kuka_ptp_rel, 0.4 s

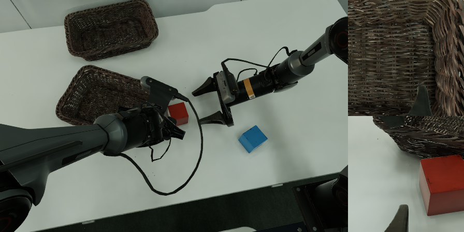R joints 6 129 -50 -89 -60 17, 306 -81 62, 5 89 -46, 100 -6 -2, 86. L joints -54 105 -51 45 27 -59, 272 55 100, 43 -8 -90, -51 -84 -17, 59. Camera 7 56 689, 41 -9 -91, -20 -98 0

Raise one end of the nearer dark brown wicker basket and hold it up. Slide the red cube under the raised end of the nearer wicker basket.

R: PTP_REL {A1 4.51, A2 7.11, A3 -2.73, A4 8.52, A5 -1.73, A6 -5.73}
R: GRIP(74.1)
L: PTP_REL {A1 1.99, A2 7.90, A3 -1.59, A4 14.48, A5 -5.48, A6 -12.88}
L: GRIP(58.1)
